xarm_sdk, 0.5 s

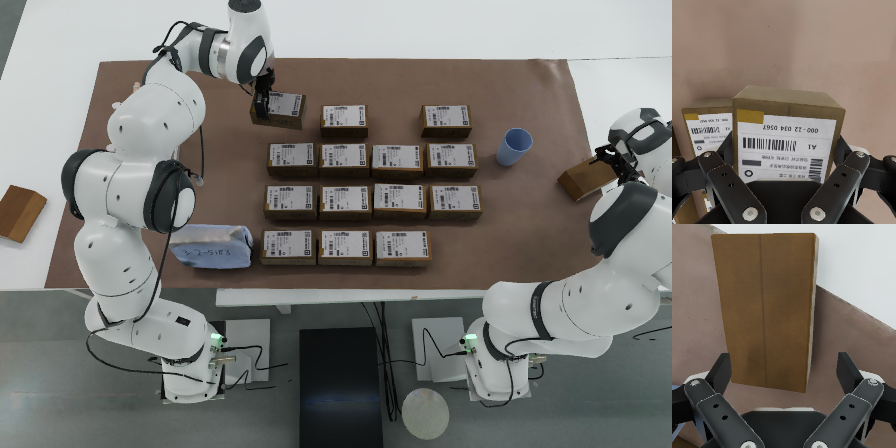R 412 -720 78, 18 12 -98, -87 -44 -22, 88. L 620 211 139, 0 1 -100, 100 -6 0, 86. Camera -140 10 1135, 37 1 -93, -1 -100 -1
right.set_servo_cartesian([412.3, -720.3, 78.0, -167.5, 1.4, -62.9])
right.set_gripper_position(850)
left.set_servo_cartesian([620.3, 211.4, 139.0, -179.8, -0.7, 86.8])
left.set_gripper_position(827)

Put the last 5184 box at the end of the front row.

right.set_servo_cartesian([435.4, -732.3, 76.2, -165.3, 0.3, -63.5])
left.set_servo_cartesian([643.1, 185.2, 109.5, -179.4, -0.2, 90.4])
left.set_gripper_position(447)
